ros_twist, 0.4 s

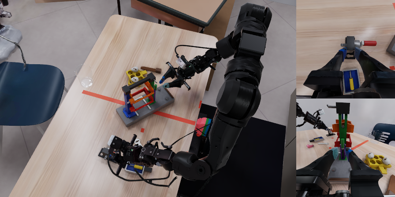R 261 -81 114, 64 77 -2, 77 -64 2, 18. L 358 266 80, 77 -7 -64, -8 -100 1, 20. Camera 99 646 1151, 16 -52 -84, -95 -30 0

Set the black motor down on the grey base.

right_twist: {linear: {x: 0.000, y: 0.000, z: 0.000}, angular: {x: 0.00, y: 0.00, z: 0.00}}
right_gripper: {position: 0.018}
left_twist: {linear: {x: -0.146, y: -0.206, z: 0.007}, angular: {x: -0.08, y: -0.05, z: -0.76}}
left_gripper: {position: 0.000}
